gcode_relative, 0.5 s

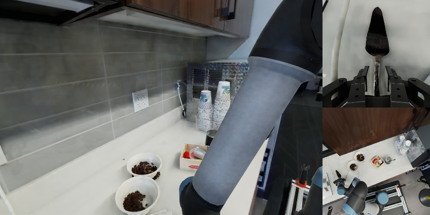R 338 444 34, 56 17 -81, 30 -95 0, 24. Camera 106 484 498, 67 -67 -32, -72 -69 -4

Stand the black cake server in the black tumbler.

G91 G1 X-0.3 Y-0.4 Z-7.9 A0.0 B0.0 C0.0 S24.2
